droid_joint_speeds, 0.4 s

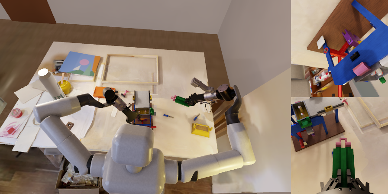R joints 88 73 -71 -85 42 34 80, 452 -288 211, 23 66 -72, 94 -35 -2, 12. L joints -127 45 126 -109 119 12 58, 294 15 172, -28 -65 -71, 71 -64 30, 31. Camera -195 -36 1152, 57 1 -82, 6 -100 3

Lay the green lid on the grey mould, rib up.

[0.90, -0.06, -0.91, 0.10, 0.26, -0.03, 0.00, 1.00, 0.00, 0.00, 0.00, 0.00, 0.00, 0.00, 0.00, 0.56]
